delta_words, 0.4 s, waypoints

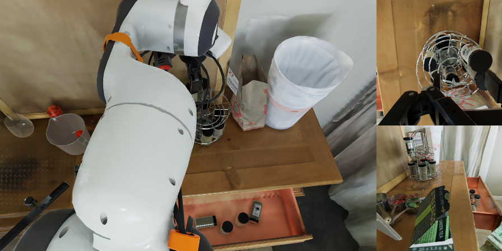R 15 572 468, 2 100 3, -15 -3 99, 58. Camera 896, 0 87 49, 100 0 0

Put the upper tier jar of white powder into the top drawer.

R left 2 down 33 away 52 tipnear 2 cw 2 tipleft 1 open 1
